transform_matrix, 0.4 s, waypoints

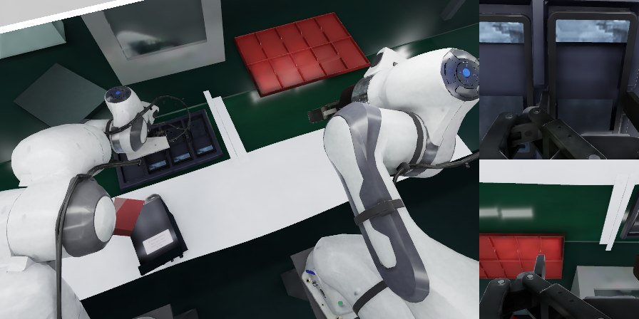R 350 -359 393, 47 0 -88, 0 100 0, 88. L 609 134 22, 0 1 -100, -3 100 1, 76. Camera 65 -22 957, 38 -14 -91, -34 -94 0
right matrix: -0.881 -0.005 0.473 0.350 -0.003 1.000 0.005 -0.359 -0.473 0.003 -0.881 0.393; gripper: 0.088
left matrix: -1.000 -0.029 0.001 0.609 -0.029 1.000 0.009 0.134 -0.001 0.009 -1.000 0.022; gripper: 0.076

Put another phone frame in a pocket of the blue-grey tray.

right matrix: -0.882 -0.007 0.471 0.350 -0.003 1.000 0.008 -0.359 -0.471 0.006 -0.882 0.392
left matrix: -1.000 -0.031 0.001 0.614 -0.031 0.999 0.007 0.134 -0.001 0.007 -1.000 0.019; gripper: 0.050
